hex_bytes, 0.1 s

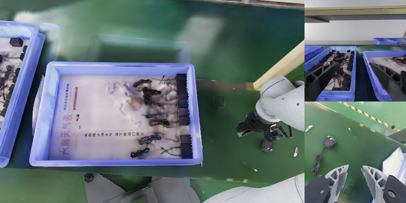R 385 739 168, 5 99 -16, -94 -1 -35, 39. L -515 607 36, 1 25 97, 100 2 -1, 79. Camera 868, 5 93 35, 100 -5 0

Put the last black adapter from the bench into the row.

87670A8407CB80298C73C800800800800800800000
